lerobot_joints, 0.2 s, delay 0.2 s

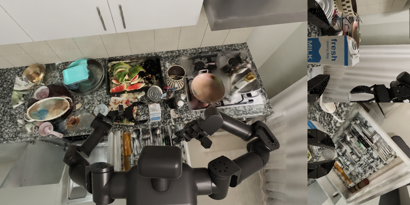R joints -53 -63 55 -134 57 -75 37, 242 -116 156, 0 41 -91, -81 54 24, 30. L joints -24 47 -48 -86 41 -14 -52, 423 55 139, 12 -98 -14, -99 -13 0, 105. Camera 33 12 1262, 38 0 -93, -3 -100 -2
{"right_j1.pos": -53.0, "right_j2.pos": -63.1, "right_j3.pos": 55.1, "right_j4.pos": -133.5, "right_j5.pos": 57.2, "right_j6.pos": -74.6, "right_j7.pos": 36.6, "right_grip.pos": 28, "left_j1.pos": -24.1, "left_j2.pos": 46.9, "left_j3.pos": -47.8, "left_j4.pos": -86.5, "left_j5.pos": 41.4, "left_j6.pos": -14.0, "left_j7.pos": -51.9, "left_grip.pos": 100}

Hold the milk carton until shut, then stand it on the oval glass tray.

{"right_j1.pos": -55.7, "right_j2.pos": -63.9, "right_j3.pos": 58.1, "right_j4.pos": -134.0, "right_j5.pos": 57.9, "right_j6.pos": -73.2, "right_j7.pos": 35.2, "right_grip.pos": 0, "left_j1.pos": -26.0, "left_j2.pos": 40.5, "left_j3.pos": -49.5, "left_j4.pos": -85.5, "left_j5.pos": 36.7, "left_j6.pos": -10.7, "left_j7.pos": -47.9, "left_grip.pos": 61}
